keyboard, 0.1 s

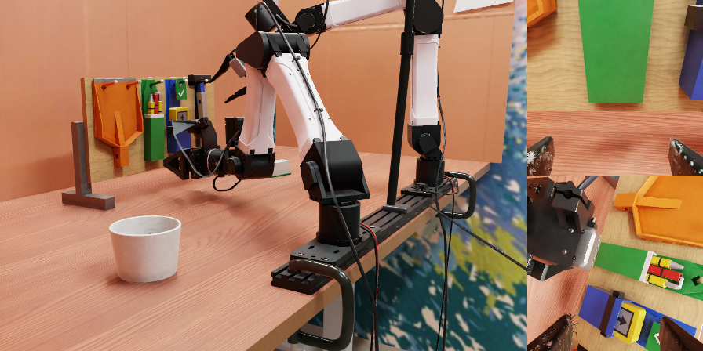R -96 33 1225, -79 61 -3, -61 -79 1, 54. L -200 198 1219, -87 5 49, 50 1 87, 66. Camera 277, 0 19 98, 100 0 0

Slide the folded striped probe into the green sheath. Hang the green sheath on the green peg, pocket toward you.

R> x1
